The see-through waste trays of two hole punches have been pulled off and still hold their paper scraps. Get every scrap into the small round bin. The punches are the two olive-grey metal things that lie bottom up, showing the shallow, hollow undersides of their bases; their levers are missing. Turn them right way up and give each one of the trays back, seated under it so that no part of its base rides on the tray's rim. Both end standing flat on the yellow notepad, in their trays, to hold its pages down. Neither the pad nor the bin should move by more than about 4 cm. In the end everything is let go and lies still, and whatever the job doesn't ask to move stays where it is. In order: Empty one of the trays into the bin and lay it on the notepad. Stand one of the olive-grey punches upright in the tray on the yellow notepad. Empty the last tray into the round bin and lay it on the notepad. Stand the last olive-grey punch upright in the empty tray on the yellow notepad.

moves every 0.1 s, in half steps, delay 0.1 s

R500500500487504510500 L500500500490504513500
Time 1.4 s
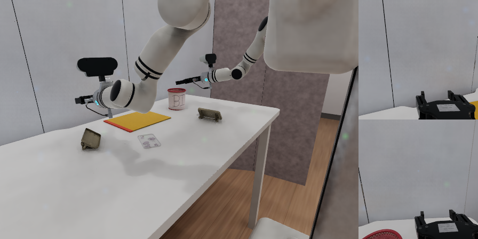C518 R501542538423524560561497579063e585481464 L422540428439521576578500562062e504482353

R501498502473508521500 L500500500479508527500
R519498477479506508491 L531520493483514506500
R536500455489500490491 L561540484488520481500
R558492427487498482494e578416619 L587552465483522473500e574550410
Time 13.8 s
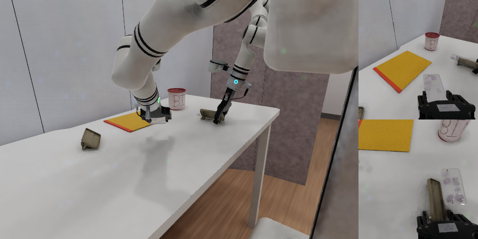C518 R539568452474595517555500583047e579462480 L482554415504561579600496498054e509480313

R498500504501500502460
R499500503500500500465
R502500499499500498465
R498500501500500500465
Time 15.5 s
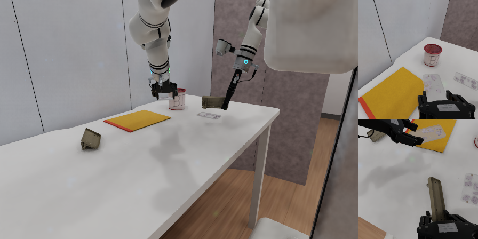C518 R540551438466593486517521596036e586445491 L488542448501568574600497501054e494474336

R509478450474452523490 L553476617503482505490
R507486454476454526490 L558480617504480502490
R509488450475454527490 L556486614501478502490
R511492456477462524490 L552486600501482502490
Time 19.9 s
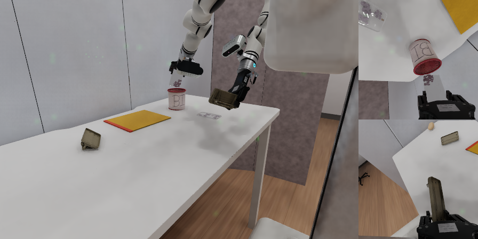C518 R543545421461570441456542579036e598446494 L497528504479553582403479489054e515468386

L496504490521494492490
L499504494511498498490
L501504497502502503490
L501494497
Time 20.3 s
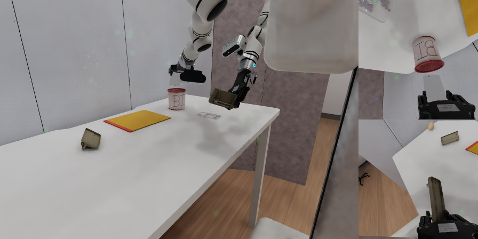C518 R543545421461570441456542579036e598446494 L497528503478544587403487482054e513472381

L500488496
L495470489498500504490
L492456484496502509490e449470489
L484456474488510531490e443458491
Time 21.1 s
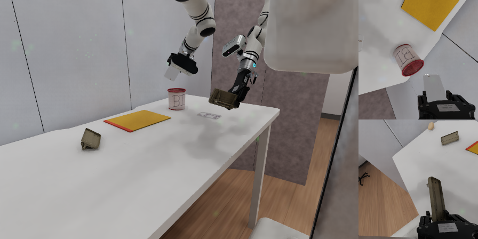C518 R543545421461570441456542579036e598446494 L494520493471548583418444504054e499461379

L463496448457538590490e476462499
L457506445456536586490e481482488
L456524436456534577490
L443544427455532572490
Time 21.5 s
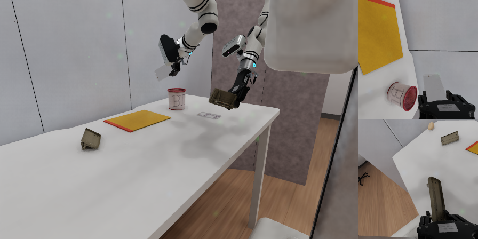C518 R543545421461570441456542579036e598446494 L486521482461552576474414545054e495454379

L436552427457532568490e480518463
L435564420456532562490e480538449
L431578411456528555490
L429576412453530557490
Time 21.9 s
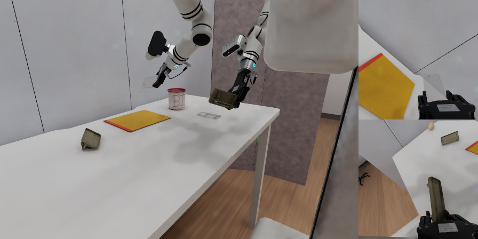C518 R543545421461570441456542579036e598446494 L474532467453554570529434570054e491456373

L428572417451532558490e492542449
L432576420454528552490
L435580418456524546490
L457578437464520534490
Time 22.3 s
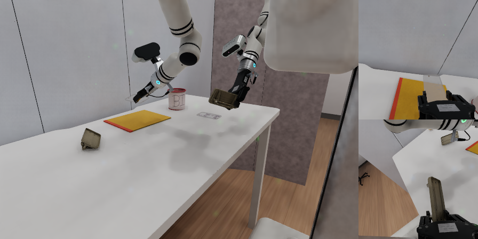C518 R543545421461570441456542579036e598446494 L460547452446555563565480573054e491463365

L469576453476514522490
L487566475487506510490
L498556485
L505532497e527534486
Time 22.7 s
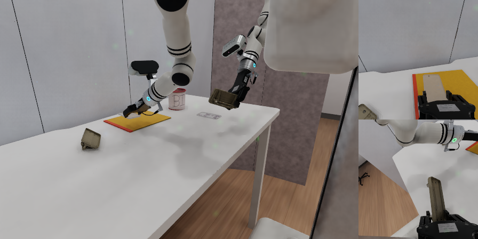C518 R543545421461570441456542579036e598446494 L454560444443556560573501569054e495472361

L504514495e513520483
L500506493
L500504496
hold
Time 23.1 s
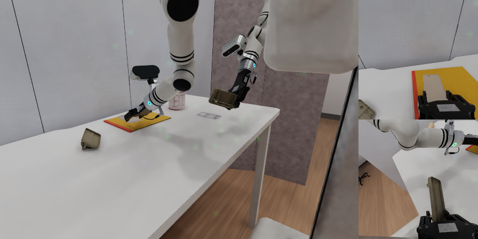C518 R543545421461570441456542579036e598446494 L455563444443557559573501569054e498475360

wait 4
L499506498
L499512498
L502512499
L503510501e517520485
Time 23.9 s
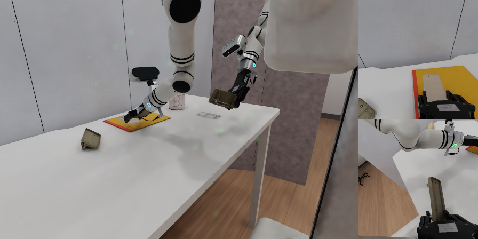C518 R543545421461570441456542579036e598446494 L455564444443557559572501569054e500477360

L500510500e519524481
L500514493
L500512496
L500510500
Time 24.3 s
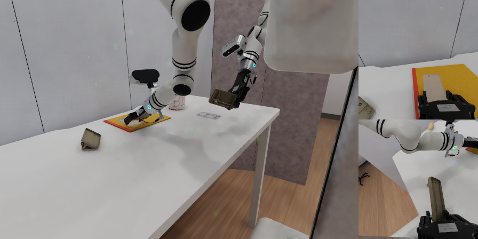C518 R543545421461570441456542579036e598446494 L455566444443557559573501569054e502480358

L500508500
L500500500
hold
L500498500
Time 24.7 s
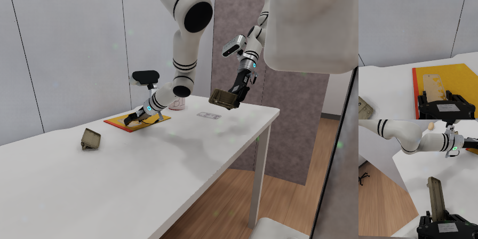C518 R543545421461570441456542579036e598446494 L454566444443556559572501569054e503480359

hold
hold
hold
hold
L498500501501500502514
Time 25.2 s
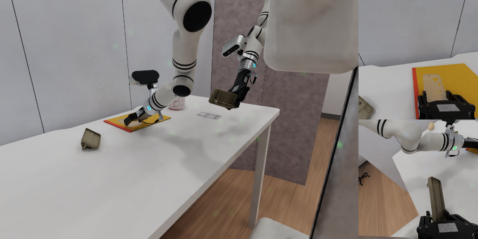C518 R543545421461570441456542579036e598446494 L455566444443557559572501569054e503480359

L498500501501500502509
L501500502500500500507
hold
hold
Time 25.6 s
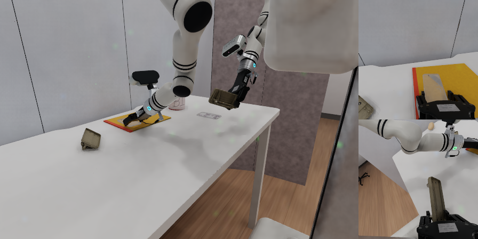C518 R543545421461570441456542579036e598446494 L455567444443557559572501569061e503480359

hold
hold
R489478505495492496490 L499486498
R477458509489486493490 L500474500
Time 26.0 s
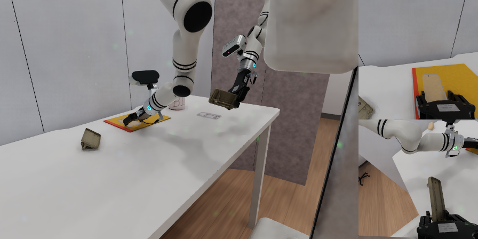C518 R543545421462570439456544578036e597445494 L455566444443556559573501569061e502480358

R454432521485480495490 L512460488495512508500
R454422524482476490490 L523450476491526515500e461486425
R448416522480474491490 L536436459486540523500e455476396
R449416520480474491490 L542424446485546528500
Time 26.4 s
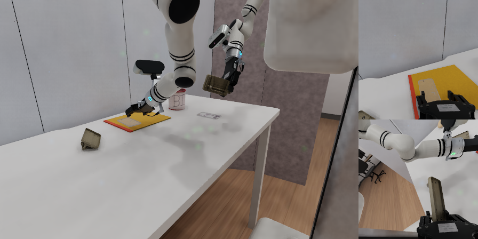C518 R536532424476564427451557566036e584436492 L459557442447555565582512557061e496476349

R462432514483478492490 L551420438483556534500
R469444510485482495490 L557420437483562541500e467436389
R484470501491488496490 L558420434486562546500e488444381
R493492497 L561422432489558544500
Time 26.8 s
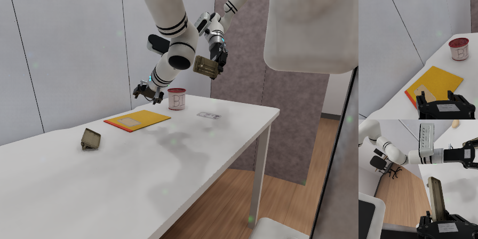C518 R529518428490556418447567552036e574436486 L471539432463550578590541516061e487464328

R501500494 L562428436492558547500
L566430443494558551500e525450400
L570440450497558553500e542468404
L571450452501554551500
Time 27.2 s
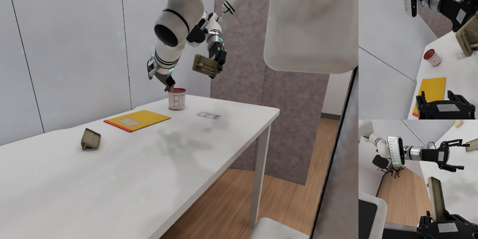C518 R529518427492555417446568550036e572437485 L485523422483543589567571478061e488452310

L576460460505554558500
L580456470512554558500
L582456478516554556500
L582456480519552558500
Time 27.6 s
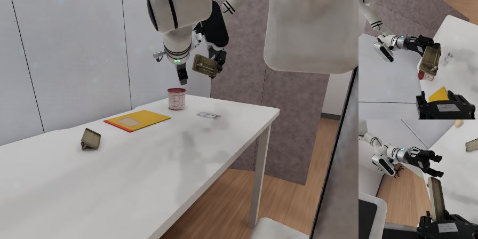C518 R529518427492555417446568550036e572437485 L502514415504535594521591465061e490445303

L568464481517542551500e511490484
L556472484515534540500e514496480
L529486489508518521500
L507496496503504505500
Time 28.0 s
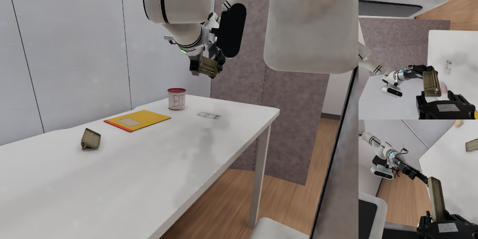C518 R529518427492555417446568550036e572437485 L515507412521528594481595476061e490442301

hold
hold
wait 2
L502504515497498499500
L502510529
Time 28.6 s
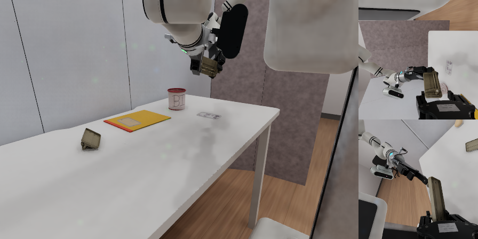C518 R529518427492555417446568550036e572437485 L515507412521528594479595476061e490442301

L506508536
L508508535497500499500
L507508534
L510506531
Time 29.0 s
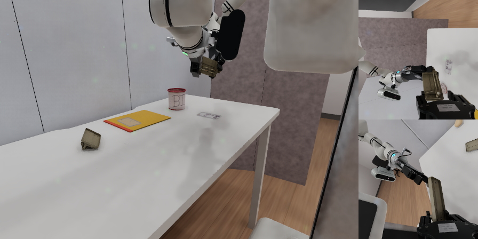C518 R529518427492555417446568550036e572437485 L516509418520530593480594474061e490447303

L507504519502502499460e505522504
L504502507502500499460
L500502500500500500460
L500500500500500500460
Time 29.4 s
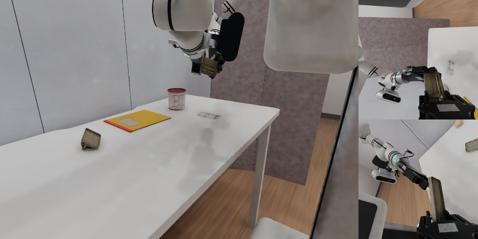C518 R529518427492555417446568550035e572437485 L517510422520529594480595475046e491451304

L500500500498500501460
L500500500498500501460
hold
hold
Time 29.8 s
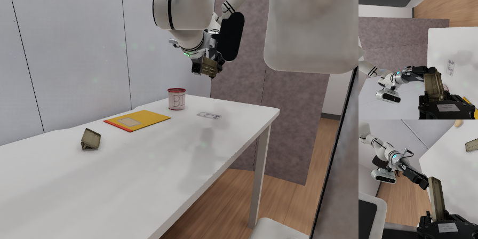C518 R529518427492555417446568550035e572437485 L517510422520530593480595474046e491451304

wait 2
R500500500500500500518
R498502501500500500518
R498502501500500500515
hold
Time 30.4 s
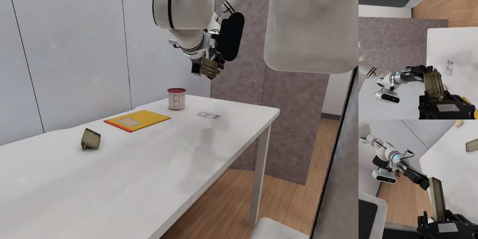C518 R529518427492555417446568550050e572437485 L517510421520530593480594474046e491450304

hold
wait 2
R505492516503504501500
R506484529504506500500
R511480540512514500510
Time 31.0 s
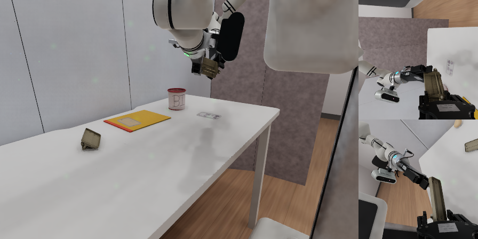C518 R529517429491556417447567551051e574435486 L517510421520530593480594474046e491450304

R515482543519522500510
R519488535527532502506 L483502499493486481490
R519496531531538504500 L467504499486472462490
R523504526532542506500 L450508495479460447490
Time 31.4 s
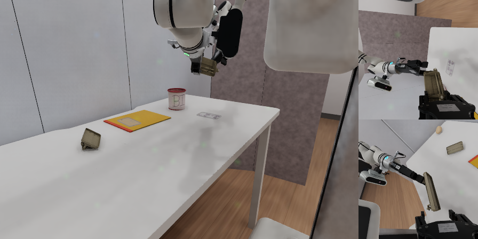C518 R532516435477567429458559569060e585421491 L514510422517531594491595470046e492451303

R519514528535546507500 L441510496476452437490
R520532532532548506500 L434520500476446435490
R520544540530548507500 L438530505481444434490
R523568549529552506500 L434550515487440433490
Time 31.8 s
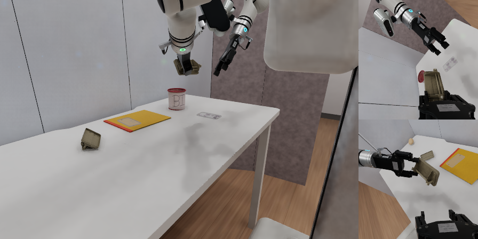C518 R534519440453578458480537591060e600416494 L501512422500543591543582462046e502459299

R526582550526552505500 L430562527491440435490e608636565
R526590545523550507500 L424576537495438438490e590620597
R521590539521548511500 L425580546498436440490
R516588534519548516500 L425586551500436443490
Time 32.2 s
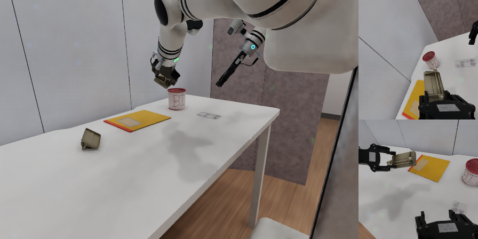C518 R536532452440579491508517598060e612438497 L487523426484551584583553483046e520483307

R515588536518548517500 L427582554504436446490
R515590536519548519500e549644388 L429584553508434448490
R513588537521548520500 L431584556511434449490
R508574528519538519500 L444586553513442457490e464496579
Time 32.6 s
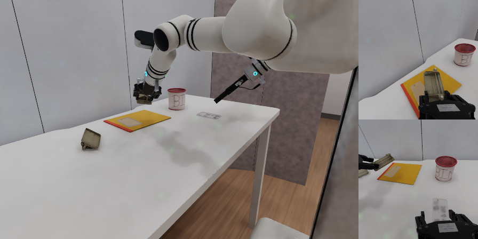C518 R539551464432567530543503590060e625473478 L467543436464560572592511537046e530494335

R505562520515530517500 L447584547510454470490
R502536508510516508500 L459576530505468481490
R500512493 L472562524503478486490
R497500495 L489532516501490494490
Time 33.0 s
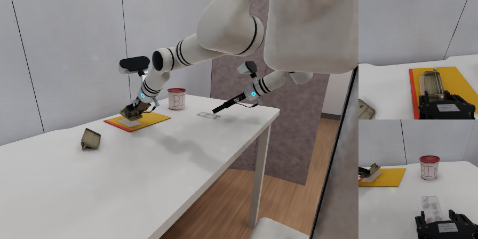C518 R540561469433557548558500581060e626485462 L456560443456564563575487565046e523492348

L498508508
L503498505
L504502502
hold
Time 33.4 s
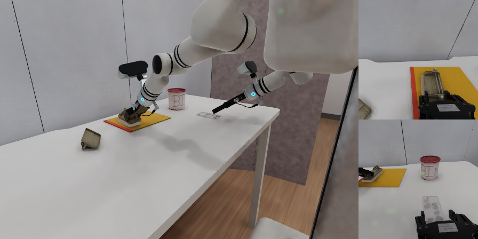C518 R539561468433557548558500581060e626486461 L455562444455564562572486567046e521491351

hold
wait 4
L500504500
L498506501502500499490
L498508501
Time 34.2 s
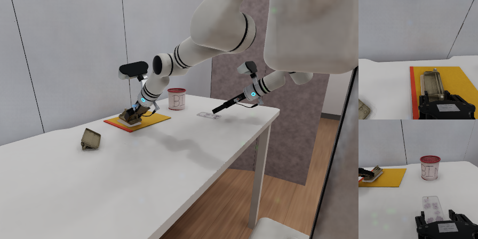C518 R539561468433557548558500581060e626486461 L455563444455565562573486567046e521491351

L496508498
L496508498
L496508498
L496508498
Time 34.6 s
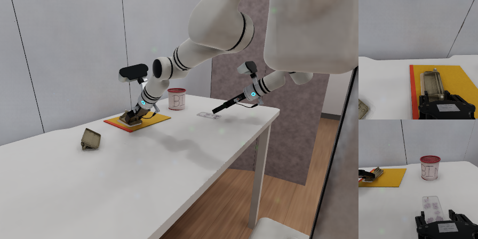C518 R539561468433557548558500581060e626486461 L455564445455564562573485567046e520491352

L498510497
L500500500
L500500500500500500490
hold
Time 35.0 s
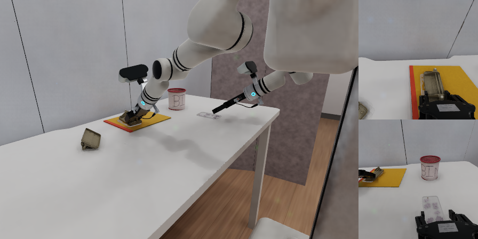C518 R539561468433557548558500581060e626486461 L455565445455564563573485567046e520491352

hold
hold
L499500491497500499490
L499496487496500498490
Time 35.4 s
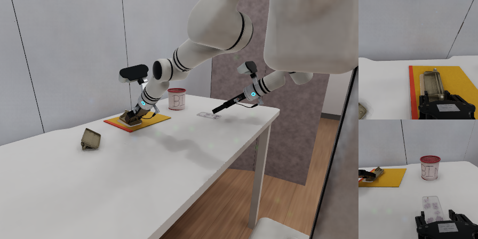C518 R539561468433557548558500581060e626486461 L455564445455564563573485567046e520491352

L497496488
L499498491499500498490
L504500491
L503500489496500498490
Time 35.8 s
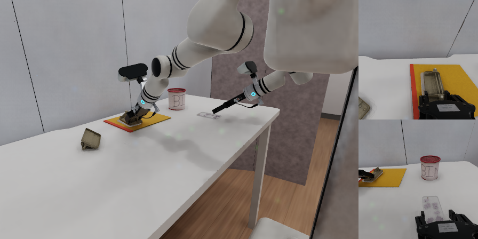C518 R539561468433557548558500581060e626486461 L456564444457565562573485567046e520491351

L501500490495500496490
L499500494495500496490
L497498495495500496490
L495498496
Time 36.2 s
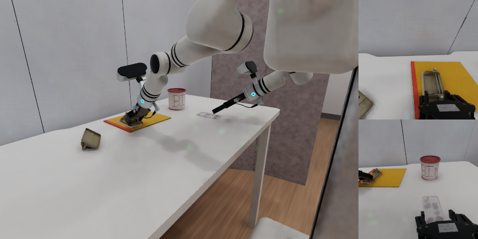C518 R539561468433557548558500581060e626486461 L457565442459569560573485567046e519491350

L491498494498498501490
L492498495494500506490e491498496
L496500498494500509490e493498500
L492500495490504511490
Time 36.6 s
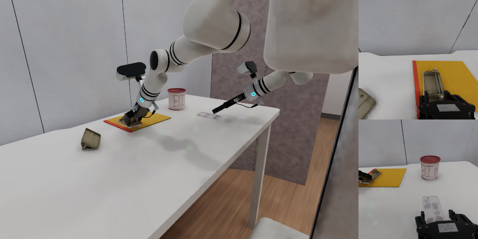C518 R539561468433557548558500581060e626486461 L456565441457570557572488568046e518490350

L492500495492504510490
L493500497494508509490
L492502495494510509490
L491504494496508505490
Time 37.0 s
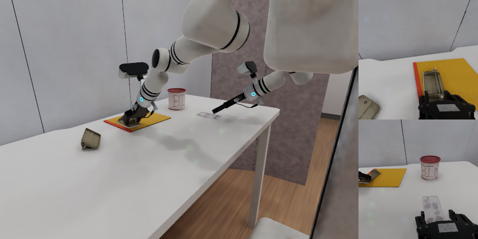C518 R539561468433557548558500581060e626486461 L454565440455570555576497565046e517490350

L494508494e477492493
L494504499
L495502496
L497502495
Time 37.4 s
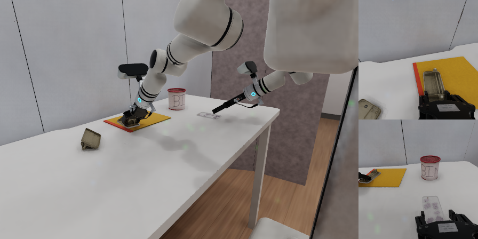C518 R539561468433557548558500581060e626486461 L454566440456570556578499563046e514489349

L498502497
L498502497
L498502497
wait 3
L499502498498500501517
L500502500498500501517
L502502499500500500515
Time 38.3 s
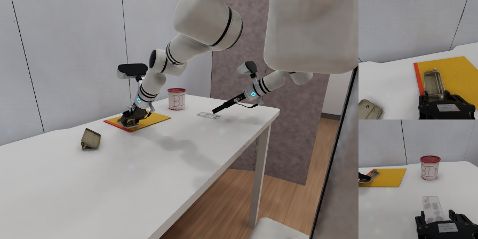C518 R539561468433557548558500581060e626486461 L453566439455570555577500563052e514489349

L507500503
hold
hold
hold
